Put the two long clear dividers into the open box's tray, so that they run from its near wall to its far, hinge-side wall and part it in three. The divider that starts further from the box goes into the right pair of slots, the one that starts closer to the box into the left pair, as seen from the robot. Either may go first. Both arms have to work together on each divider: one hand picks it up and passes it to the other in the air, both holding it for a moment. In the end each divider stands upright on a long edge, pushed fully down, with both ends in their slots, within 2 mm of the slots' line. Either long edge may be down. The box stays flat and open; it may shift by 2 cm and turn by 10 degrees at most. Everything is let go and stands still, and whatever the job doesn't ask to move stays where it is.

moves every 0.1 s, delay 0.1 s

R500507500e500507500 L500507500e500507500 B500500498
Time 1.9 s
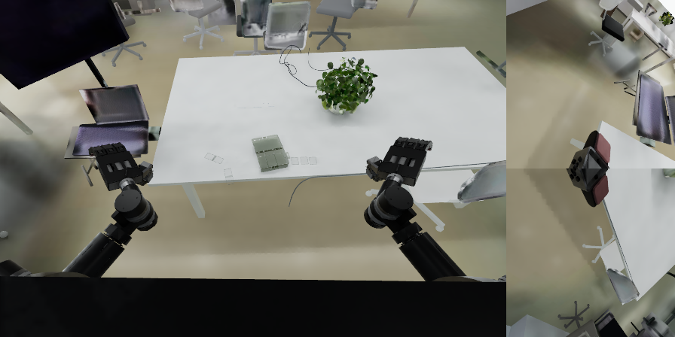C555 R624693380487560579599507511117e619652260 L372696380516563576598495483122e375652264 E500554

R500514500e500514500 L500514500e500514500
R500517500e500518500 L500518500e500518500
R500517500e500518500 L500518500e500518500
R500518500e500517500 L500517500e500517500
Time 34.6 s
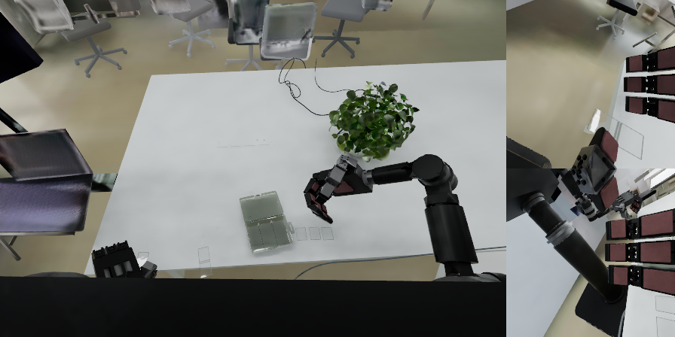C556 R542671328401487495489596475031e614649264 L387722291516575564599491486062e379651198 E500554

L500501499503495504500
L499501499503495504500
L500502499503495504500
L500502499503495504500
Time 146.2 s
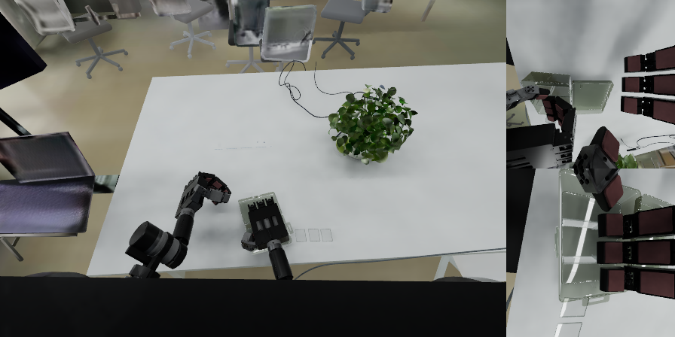C555 R505726332423556530555533577008e575646234 L475700357580488558521414454059e414651231 E500554

L495500500
R500501500 L496500500
L496499500
R499501500 L496500500
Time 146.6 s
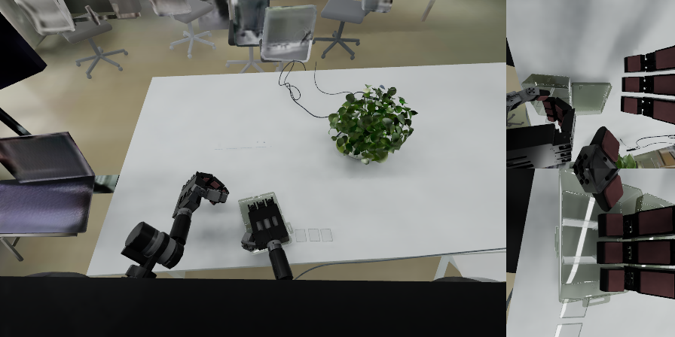C555 R505726332423556530555533577008e575646234 L474699357580488558521414454059e413652231 E500554

R499501500 L497500500
R500501500 L497500500
L497500500
R500502500
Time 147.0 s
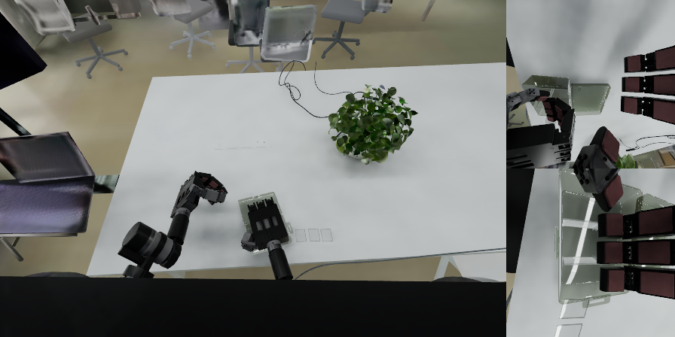C555 R504726332423556530555533577008e574645235 L472699357580488558521414454059e411652231 E500554

R500503500
R500503500
R500503500
R500503500
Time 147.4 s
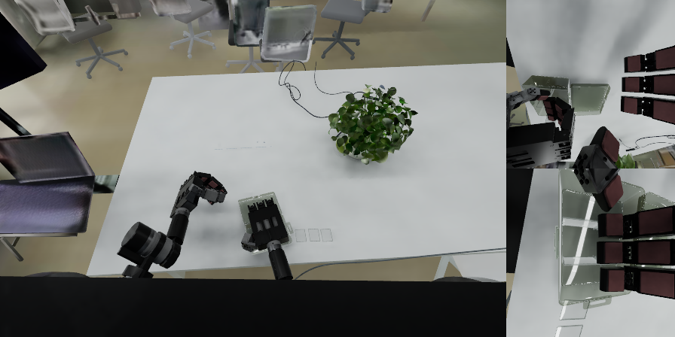C555 R505727332423557530555533577008e574645235 L472699357580488558521414454059e411652231 E500554

R500502500
R501501500
R501501500
R502501500
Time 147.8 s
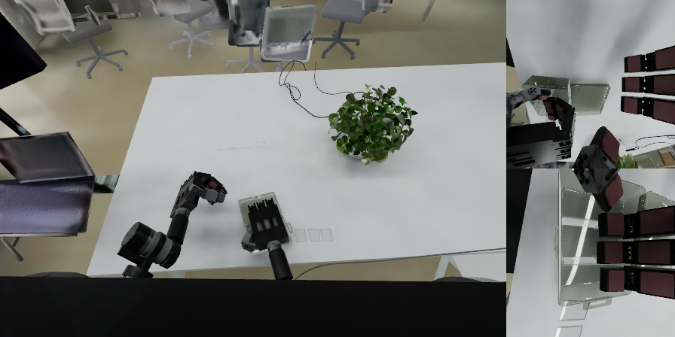C555 R505728333423556530555533577008e574645236 L472699357580488558521414454059e411652231 E500554

R503501501
R502501501
hold
hold
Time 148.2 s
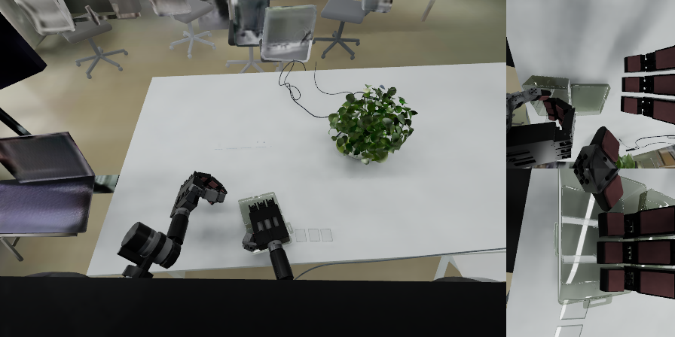C555 R505728333423556530555533577008e575646235 L472699357580488558521414454059e411652231 E500554

hold
R500494500
R501488499
R501490499
R506496501
R511499504
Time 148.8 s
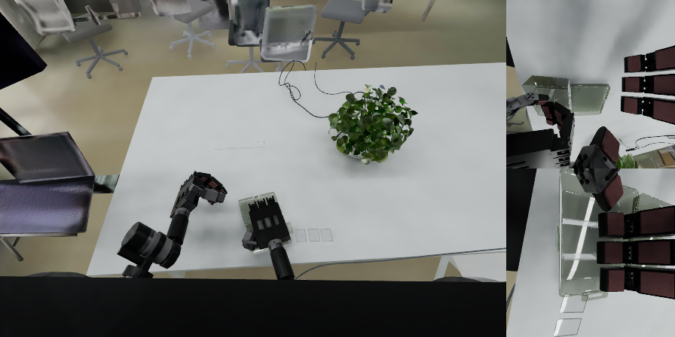C555 R506724333423557530555533577008e576646232 L472699357580488558521414454059e411652231 E500554

R512500504
R511500504
R510500503
R509500503
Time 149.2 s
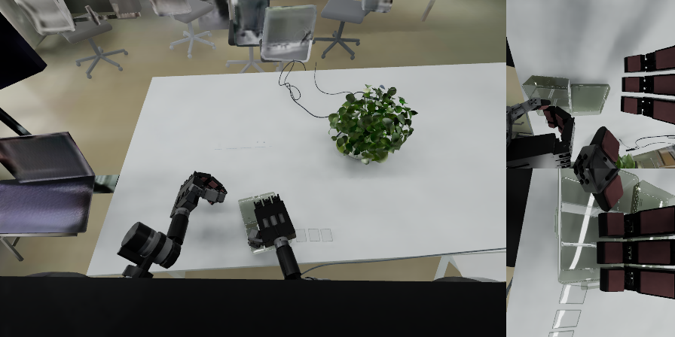C555 R511724334423557530555533577008e580648231 L472699357580488558521414454059e411652231 E500554

R507500502
R506501502
R506502502
R506503502
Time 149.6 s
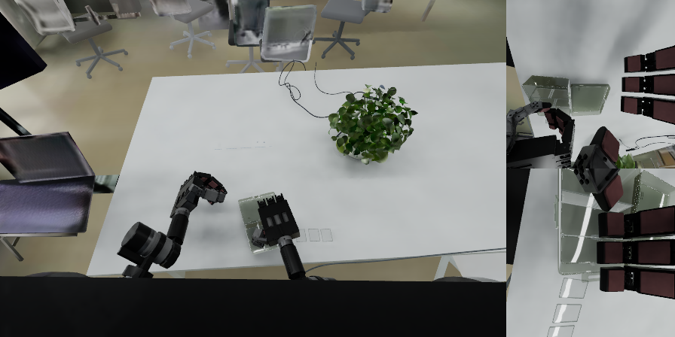C555 R514724335423557530555533577008e582649230 L472699357580488558521414454059e411652231 E500554

R505503502
R504502502
R504502502
R504502501
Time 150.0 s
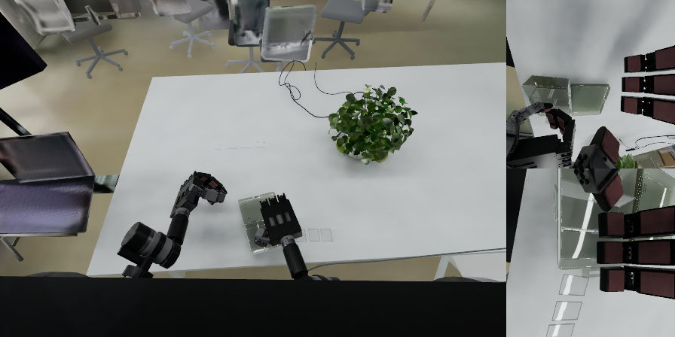C555 R516725336423557530555533577008e584650230 L472699357580488558521414454059e411652231 E500554

R503501501
R503501501
R503501501
hold
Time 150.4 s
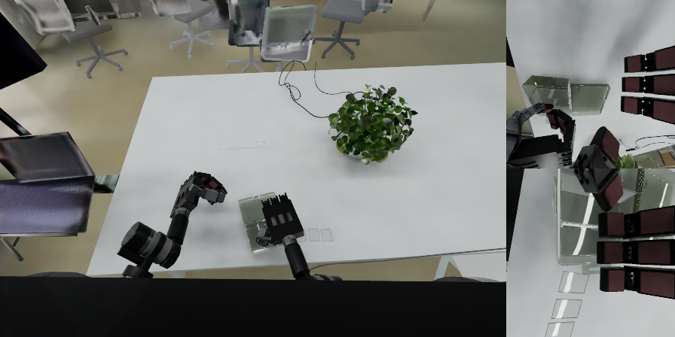C555 R517726336423557530555533577008e585650230 L472699357580488558521414454059e411652231 E500554

R500502501
R500503500
R500502500
R500502500
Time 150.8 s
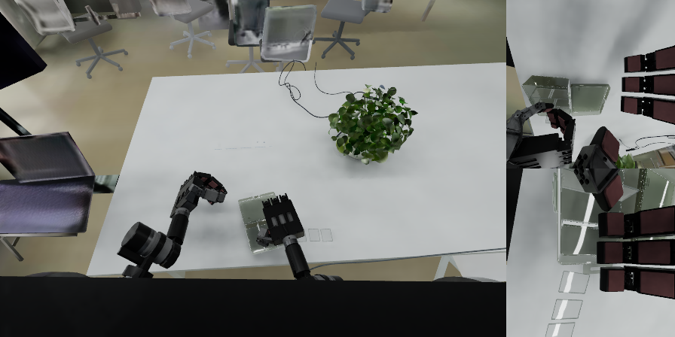C555 R518727336423557530555533577008e585650231 L472699357580488558521414454059e411652231 E500554

R500502500
R500502501
R500502501
R500502500
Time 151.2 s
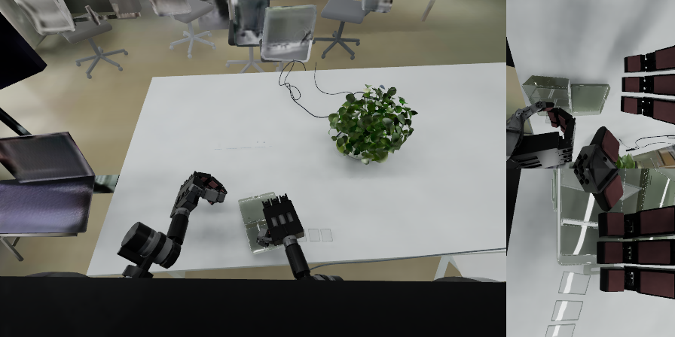C555 R518727336423557530555533577008e585650232 L472699357580488558521414454059e411652231 E500554

R500501499
hold
R500500499
R500500498
Re504502502
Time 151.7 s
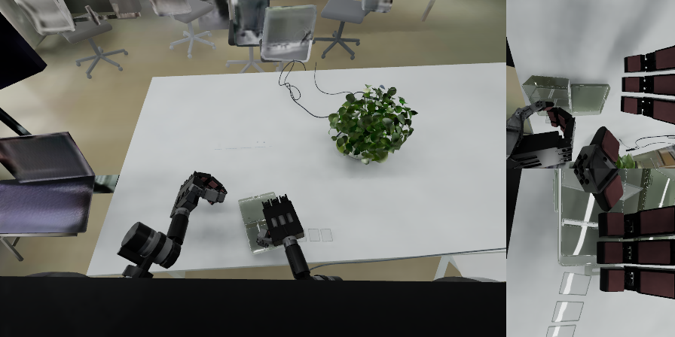C555 R518728336423557530555533577008e585650232 L472699357580488558521414454059e411652231 E500554

Re504502503
hold
hold
hold
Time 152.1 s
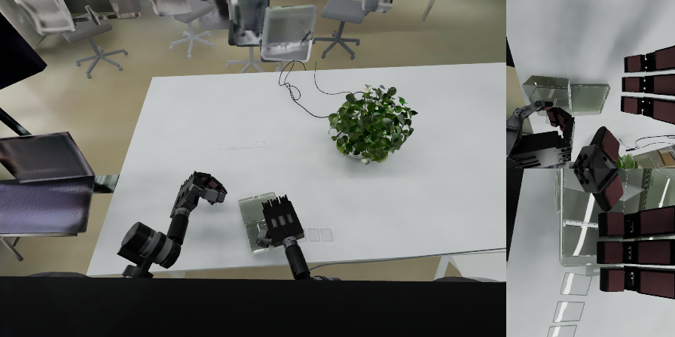C555 R518728335423557530555533577008e586650232 L472699357580488558521414454059e411652231 E500554

hold
hold
R500501500
R500502500
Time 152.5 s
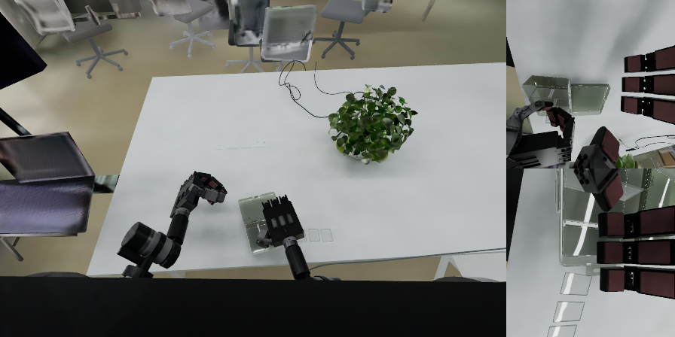C555 R518728335423557530555533577008e586650232 L472699357580488558521414454059e411652231 E500554

R500502499
R501501499
R501501499
R501502498
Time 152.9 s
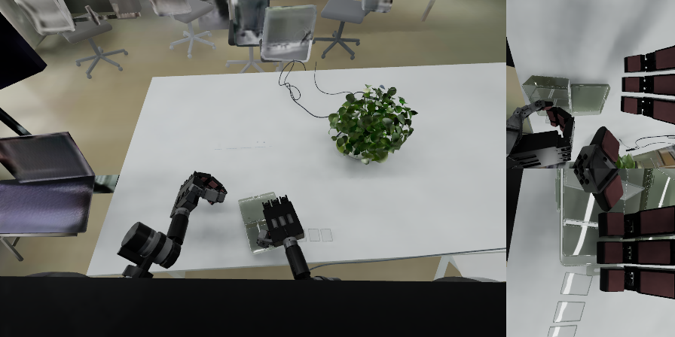C555 R518728335423556531555533577008e586650232 L472699357580488558521414454059e411652231 E500554

R500502499
hold
hold
hold
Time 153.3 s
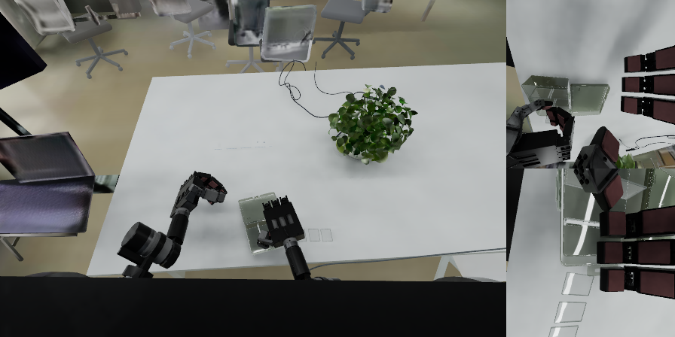C555 R518729335423557530555533577008e586651232 L472699357580488558521414454059e411652231 E500554

R500494499
R500488500
R500487500
R500487500
R500487500
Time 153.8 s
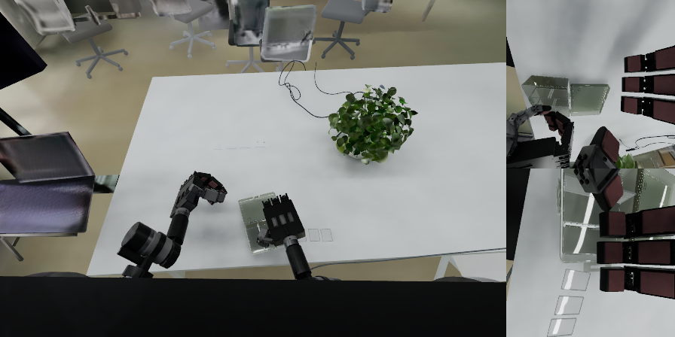C555 R518723335423557530555532577008e586651229 L472699357580488558521414454059e411652231 E500554

R501487500
R501487500
R500490499
R495494502500500501517
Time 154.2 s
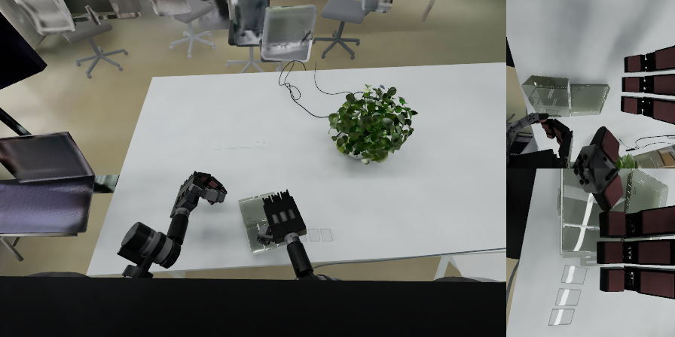C555 R518718335423557530555532577008e586650225 L472699357580488558521414454059e411652231 E500554

R490495505499500502517
R488494506499500503500
R488494506499500503500
R489495506499500503500
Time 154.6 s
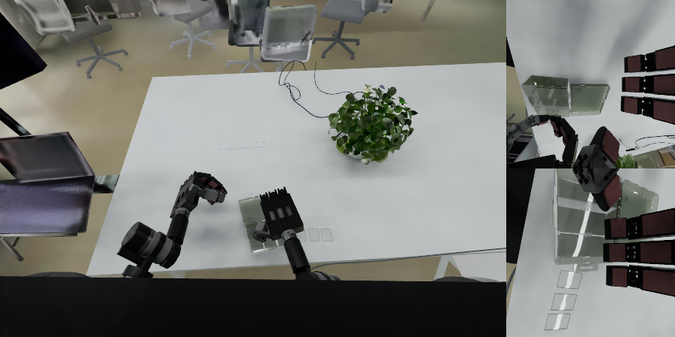C555 R514715337422554530553535577024e584650227 L472699357580488558521414454059e411652231 E500554

R494497503
R494497503500500501518
R491496505499500502518
R490495505499500503500
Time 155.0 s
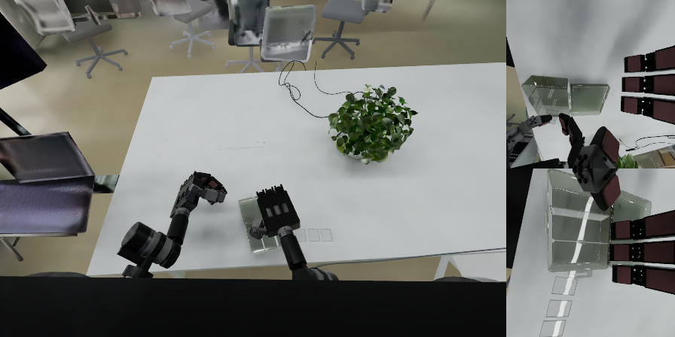C555 R511714339420552529552537577041e582649229 L472699357580488558521414454059e411652231 E500554

R491496505
R492497504500500502500
R493496504
R495497503500500501500
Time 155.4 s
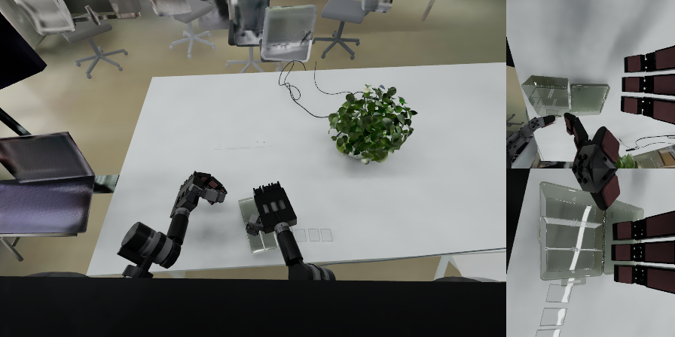C555 R507712341418550529551540576042e580648231 L472699357580488558521414454059e411652231 E500554

R495498503499500502517
R495498503499500502517
R495498503
R495498502
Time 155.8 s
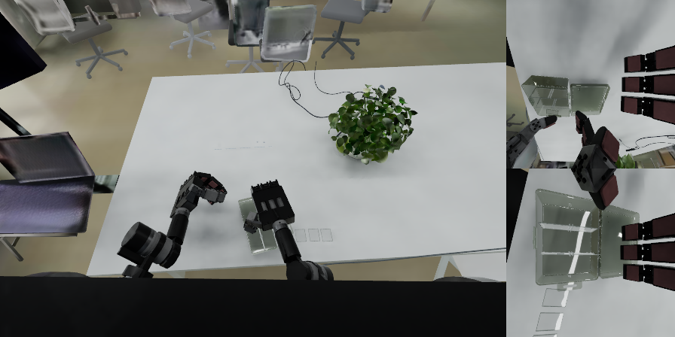C555 R505711342417548529550541576059e579648233 L472699357580488558521414454059e411652231 E500554

R496498502500500501500
R497498502e502501505
R497499502500500501500
R496499501
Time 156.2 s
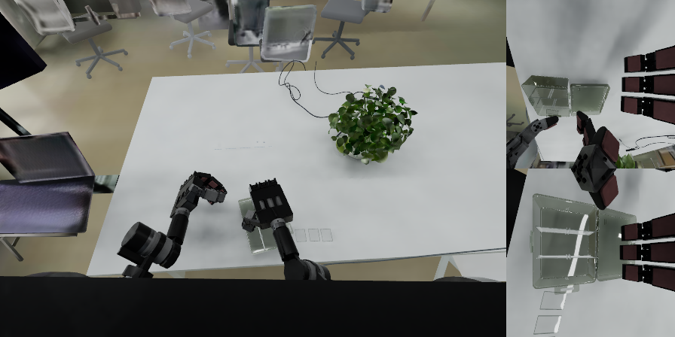C555 R503710343416547529550542576059e579648234 L472699357580488558521414454059e411652231 E500554

R497499501
R498499502499500501500
R498499502
R498499501
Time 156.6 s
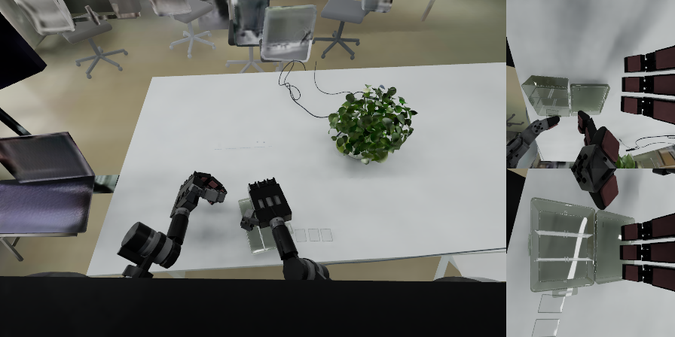C555 R502709343416546528549543576059e578647235 L472699357580488558521414454059e411652231 E500554

R498499501
R498499501
R498500501500500501500
R498500501
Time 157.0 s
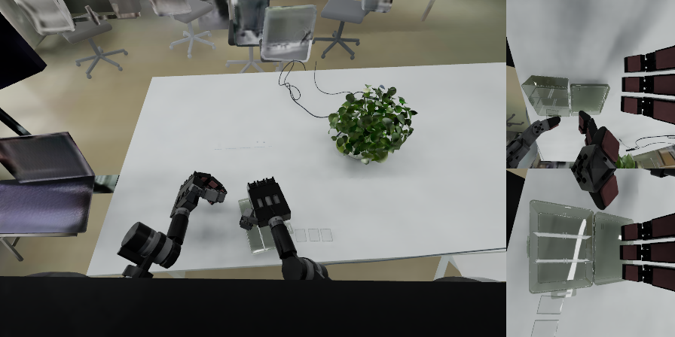C555 R501709344416546528549544576059e578647236 L472699357580488558521414454059e411652231 E500554

R499499501
R498499501
R498499501500500501500
R498499501
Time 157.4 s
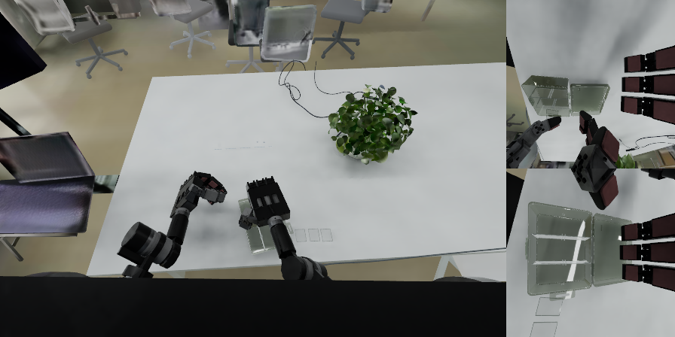C555 R500708344415545528548544576059e578647236 L472699357580488558521414454059e411652231 E500554

hold
hold
hold
hold
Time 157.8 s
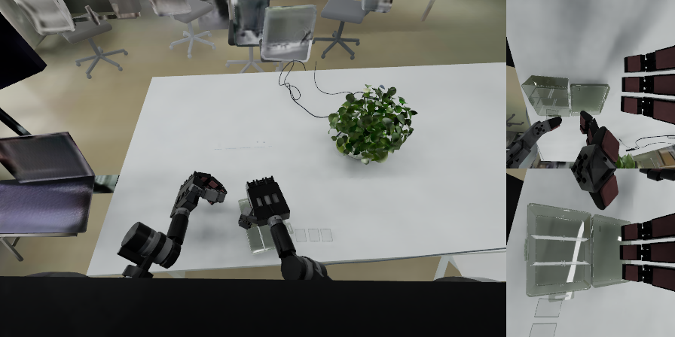C555 R500708344415545528548544576059e578647236 L472699357580488558521414454059e411652231 E500554

hold
hold
hold
hold
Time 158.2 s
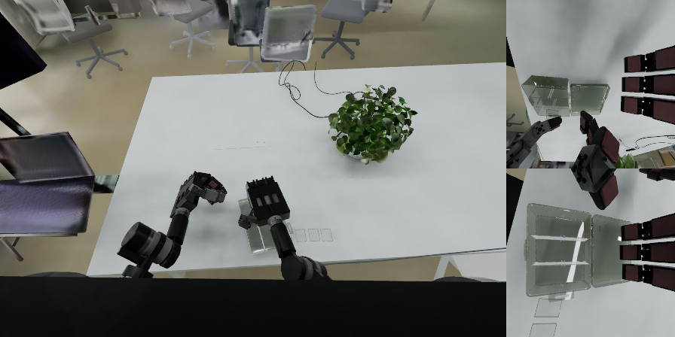C555 R500708344415545528548544576059e577647236 L472699357580488558521414454059e411652231 E500554

hold
hold
hold
hold
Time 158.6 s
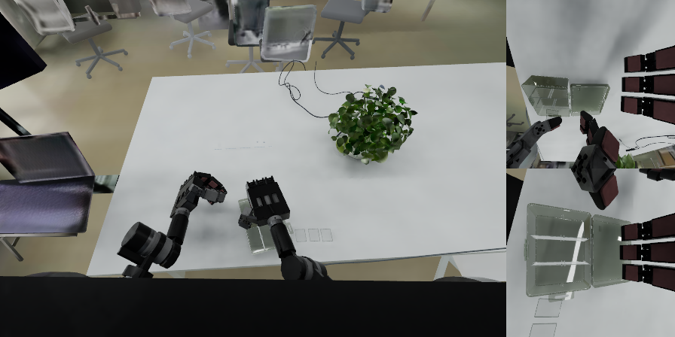C555 R500708344415545528548544576059e577647236 L472699357580488558521414454059e411652231 E500554

done
